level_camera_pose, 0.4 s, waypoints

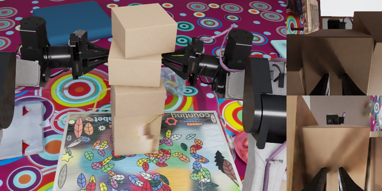R 81 448 713, -97 0 25, 0 100 -1, 13. L -71 454 721, 99 0 16, 0 -100 2, 13. Camera 714, 3 63 78, 100 -5 0
R520612428403500525500600499013 L482613430599500516500400502013

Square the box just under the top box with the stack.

R520612428403500524500600499012 L482613430599500515500400502013
